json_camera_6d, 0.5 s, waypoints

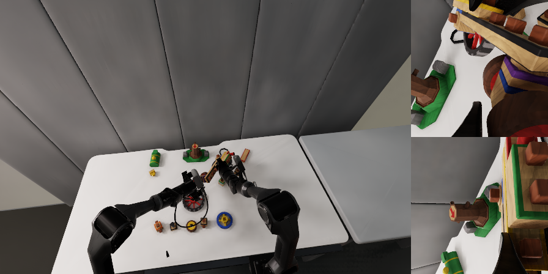R 76 149 1010, -24 -22 94, 43 85 31, 31. L -30 218 965, 51 -10 86, 47 87 -17, 67. Camera 1007, -3 -65 -76
{"right": {"position": [0.076, 0.149, 1.010], "rotation": [0.872, -0.478, 0.108, 0.427, 0.850, 0.309], "gripper": 0.031}, "left": {"position": [-0.030, 0.218, 0.965], "rotation": [0.724, -0.491, -0.485, 0.469, 0.866, -0.175], "gripper": 0.067}}

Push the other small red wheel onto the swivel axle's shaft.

{"right": {"position": [0.076, 0.150, 1.012], "rotation": [0.870, -0.481, 0.109, 0.432, 0.849, 0.305], "gripper": 0.000}, "left": {"position": [-0.054, 0.227, 0.910], "rotation": [0.729, -0.444, -0.521, 0.435, 0.888, -0.149], "gripper": 0.067}}
